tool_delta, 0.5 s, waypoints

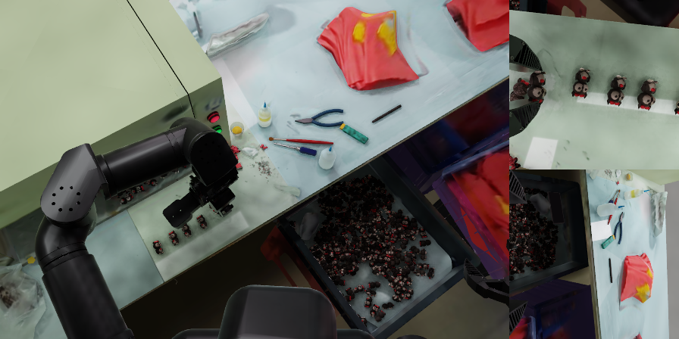R 454 941 207, -30 58 76, 92 -2 38, 94. L -112 1099 358, -5 100 7, -64 -8 77, 31. Camera 1142, -1 92 38, 100 2 0

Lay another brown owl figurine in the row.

L513491512507507514489
